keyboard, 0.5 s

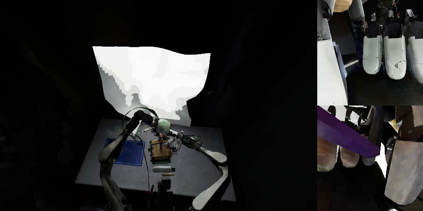R 21 998 470, -77 -34 -55, 58 -1 -81, 23, tips 43 97 69, 47 47 75, 26 76 6, 41 75 -7, 54 72 -21. L 25 895 474, -6 88 -48, 99 -2 -15, 24, tips 45 -95 67, 45 -45 69, 25 -71 7, 30 -78 -18, 50 -69 -22. Camera 1209, 0 77 64, 100 -1 0

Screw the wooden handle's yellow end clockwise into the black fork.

R> x23 L> d1 w2 i1 e7 x24
